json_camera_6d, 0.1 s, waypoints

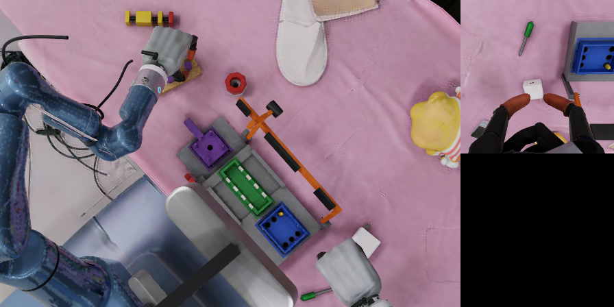R 204 218 1217, 21 -2 98, -65 -75 12, 19, tips 28 105 111, 23 121 137, 4 69 73, -14 77 68, -33 79 67. L -91 -189 1374, 25 22 94, 28 -95 15, 25, tips -18 95 116, -2 117 148, 7 71 81, 25 77 72, 45 80 77. Camera 1374, 0 -15 -99
{"right": {"position": [0.204, 0.218, 1.217], "rotation": [-0.734, 0.658, 0.172, -0.647, -0.753, 0.122], "gripper": 0.019, "thumb": [0.028, 0.105, 0.111], "index": [0.023, 0.121, 0.137], "middle": [0.004, 0.069, 0.073], "ring": [-0.014, 0.077, 0.068], "little": [-0.033, 0.079, 0.067]}, "left": {"position": [-0.091, -0.189, 1.374], "rotation": [-0.926, -0.231, 0.297, 0.284, -0.947, 0.148], "gripper": 0.025, "thumb": [-0.018, 0.095, 0.116], "index": [-0.002, 0.117, 0.148], "middle": [0.007, 0.071, 0.081], "ring": [0.025, 0.077, 0.072], "little": [0.045, 0.080, 0.077]}}

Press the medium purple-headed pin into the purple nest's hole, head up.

{"right": {"position": [0.204, 0.217, 1.216], "rotation": [-0.736, 0.657, 0.166, -0.645, -0.754, 0.124], "gripper": 0.024, "thumb": [0.028, 0.106, 0.110], "index": [0.023, 0.120, 0.137], "middle": [0.004, 0.069, 0.073], "ring": [-0.014, 0.077, 0.067], "little": [-0.033, 0.079, 0.067]}, "left": {"position": [-0.089, -0.187, 1.378], "rotation": [-0.926, -0.235, 0.296, 0.286, -0.948, 0.141], "gripper": 0.022, "thumb": [-0.018, 0.095, 0.116], "index": [-0.002, 0.117, 0.148], "middle": [0.007, 0.071, 0.081], "ring": [0.025, 0.077, 0.072], "little": [0.045, 0.080, 0.077]}}
